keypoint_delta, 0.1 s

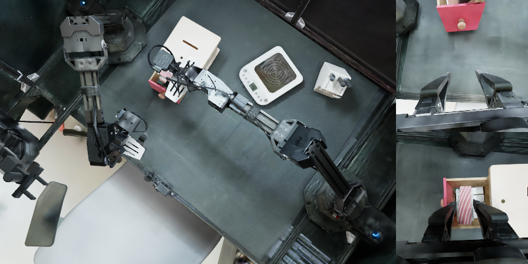R -89 1126 348, -47 83 28, 52 1 85, 36. L -201 1137 181, 30 80 52, 85 2 -53, 56. Camera 1218, 0 99 15, 100 0 0

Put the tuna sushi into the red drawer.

R501503503502497517489495496 L500500500504500498496500503
